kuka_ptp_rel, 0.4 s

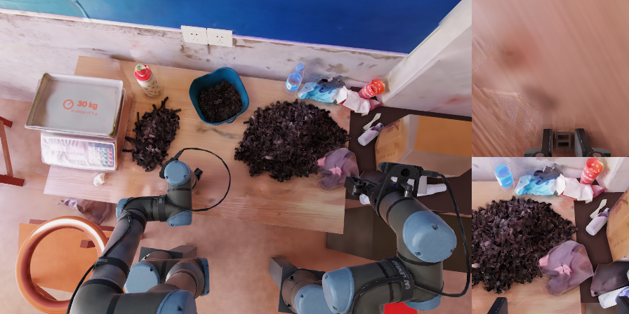R joints -72 -54 -111 -78 83 16, 372 -329 425, 49 -1 -87, -1 -100 0, 87. L joints -79 -87 -145 -39 89 -50, 333 192 14, 0 0 -100, 87 -50 0, 22. Camera 210 3 1254, 21 3 -98, 13 -99 0

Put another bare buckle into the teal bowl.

R: GRIP(87.5)
L: PTP_REL {A1 -0.02, A2 -0.03, A3 0.02, A4 0.08, A5 0.01, A6 0.30}
L: GRIP(0.0)
